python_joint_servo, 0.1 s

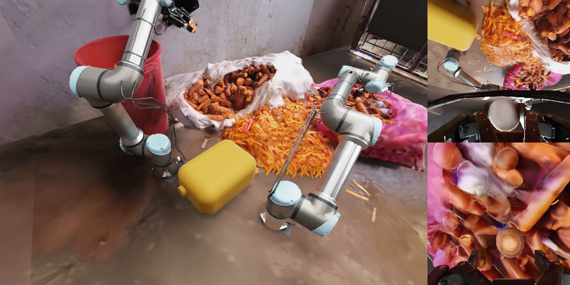R joints -100 -149 -26 -70 97 -60, 926 -583 220, 43 4 -90, -71 63 -31, 87. L joints 99 -103 67 -55 -148 89, 334 281 668, 15 -84 -53, 98 17 0, 48. Camera -554 -269 980, 63 32 -71, 45 -89 0
right.servo_j([-1.739, -2.596, -0.456, -1.224, 1.685, -1.043])
right.gripper.move(0.087)
left.servo_j([1.732, -1.799, 1.175, -0.968, -2.585, 1.549])
left.gripper.move(0.048)

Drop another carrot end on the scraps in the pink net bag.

right.servo_j([-1.739, -2.601, -0.444, -1.236, 1.684, -1.043])
right.gripper.move(0.088)
left.gripper.move(0.008)
